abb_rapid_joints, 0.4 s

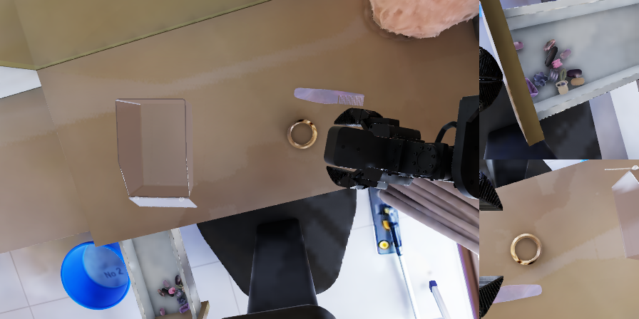R joints -62 -80 97 -148 -62 51 -5, 189 -157 140, 6 40 -92, 93 -35 -9, 71. L joints 64 40 -42 -74 19 -36 29, -209 266 -46, 42 -12 -90, -27 -96 0, 0. Camera 294 -64 855, -13 10 -99, -21 -98 -8
T_ROB_R: MoveAbsJ [-61.9,-79.6,97.2,-147.8,-62.1,50.8,-4.7], vmax, fine, tool0;
T_ROB_R: g_MoveTo 71.4;
T_ROB_L: MoveAbsJ [64.1,39.8,-41.8,-73.8,18.6,-36.2,29.3], vmax, fine, tool0;
T_ROB_L: g_MoveTo 0.0;

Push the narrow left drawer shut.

T_ROB_R: g_MoveTo 71.7;
T_ROB_L: MoveAbsJ [62.6,42.9,-39.0,-80.8,19.8,-34.2,28.8], vmax, fine, tool0;
